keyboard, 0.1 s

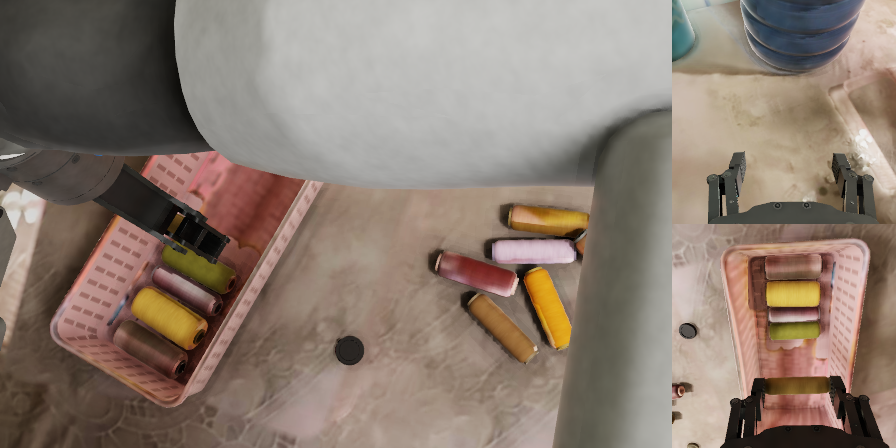R -230 595 148, 0 100 -1, -86 0 51, 55. L -587 452 197, 45 60 67, 84 -1 -55, 72. Camera 692, -19 95 23, 98 20 0

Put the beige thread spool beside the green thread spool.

R> f6 w1 x5
